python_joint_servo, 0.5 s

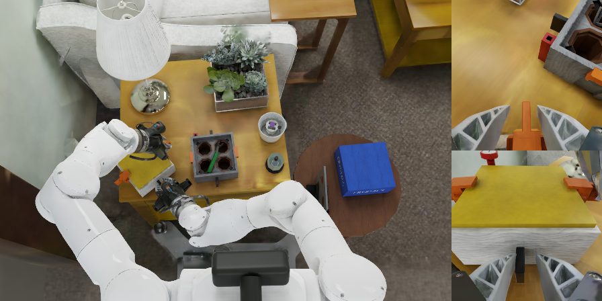R joints -36 -100 -35 -63 90 -14 -44, 397 243 37, 66 49 -58, 60 -80 1, 26. L joints 4 -51 54 -61 -85 2 -27, 533 229 73, 30 -40 -87, -80 -60 -1, 30. Camera -11 26 1423, 35 0 -94, -4 -100 -1
right.servo_j([-0.635, -1.748, -0.610, -1.098, 1.568, -0.240, -0.759])
right.gripper.move(0.026)
left.servo_j([0.072, -0.885, 0.935, -1.068, -1.483, 0.036, -0.467])
left.gripper.move(0.030)

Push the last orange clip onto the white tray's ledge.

right.servo_j([-0.573, -1.670, -0.622, -1.322, 1.549, -0.258, -0.880])
left.servo_j([-0.072, -0.808, 0.956, -1.211, -1.454, 0.097, -0.472])
